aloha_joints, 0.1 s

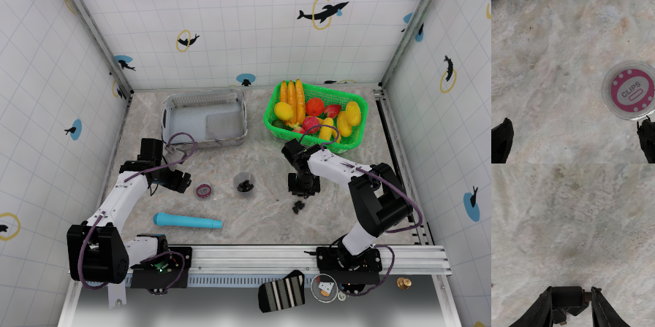R joints 33 93 54 -52 -1 34, 220 -168 39, -1 0 -100, -4 -100 0, 28. L joints -4 68 43 -43 9 19, 255 264 98, 37 -17 -91, -41 -91 0, 92. Camera -176 -29 971, 48 5 -87, 2 -100 -5
[-0.074, 1.185, 0.746, -0.749, 0.149, 0.331, 1.00, 0.576, 1.624, 0.944, -0.908, -0.010, 0.589, 0.30]

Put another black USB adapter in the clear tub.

[-0.074, 1.185, 0.746, -0.749, 0.149, 0.331, 1.00, 0.659, 1.610, 1.238, -1.208, -0.013, 0.780, 0.03]
